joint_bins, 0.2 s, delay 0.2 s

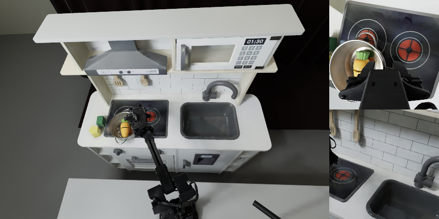R joints 22 3 5 5 58 11, 340 150 126, 34 23 -91, 19 -97 -17, 30. Camera 0 0 775, 50 5 -86, -1 -100 -7

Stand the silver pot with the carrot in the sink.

128 128 128 128 128 127 0
